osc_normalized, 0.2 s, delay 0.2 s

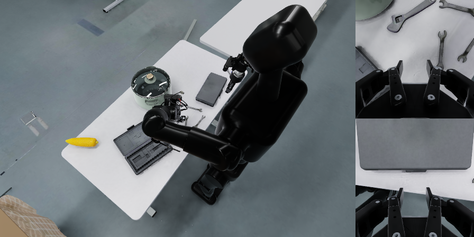R 256 -305 80, 17 4 -99, 23 -97 0, 43. L 363 90 73, 17 -21 -96, -80 -60 0, 50. Camera -53 507 1113, 34 -37 -86, -75 -66 -1

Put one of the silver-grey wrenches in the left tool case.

[0.000, 0.000, 0.000, 0.000, 0.000, 0.000, -0.01, -0.011, -0.023, -0.014, 0.001, -0.002, -0.030, -0.13]
